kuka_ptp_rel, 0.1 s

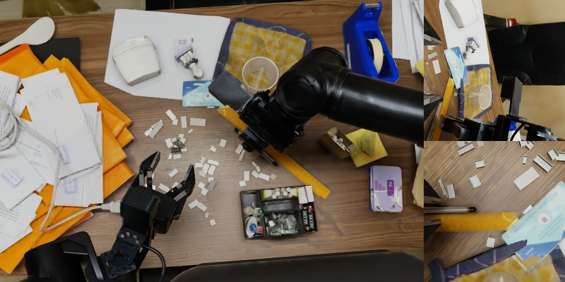R joints -52 -24 82 -82 -100 66 -44, 350 -65 50, 5 4 -100, 69 -73 1, 20. L joints -4 61 -73 -126 36 -6 44, 287 103 158, 83 -39 -41, -43 -90 0, 59. Camera 167 39 911, 21 -1 -98, -6 -100 0

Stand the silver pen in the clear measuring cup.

R: PTP_REL {A1 0.21, A2 0.76, A3 0.75, A4 1.42, A5 1.99, A6 -0.76, A7 2.03}
R: GRIP(19.3)
L: GRIP(59.7)
